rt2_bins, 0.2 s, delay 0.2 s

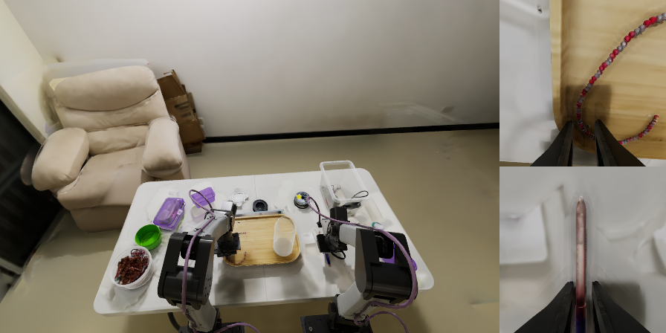R 270 -249 14, 26 1 -97, 1 -100 0, 16. L 255 146 52, -3 1 -100, 12 -99 -1, 18. Camera -109 57 893, 70 -2 -71, -6 -100 -3

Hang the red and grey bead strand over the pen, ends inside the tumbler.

0 128 128 128 128 127 127 255 128 128 125 127 128 131 205
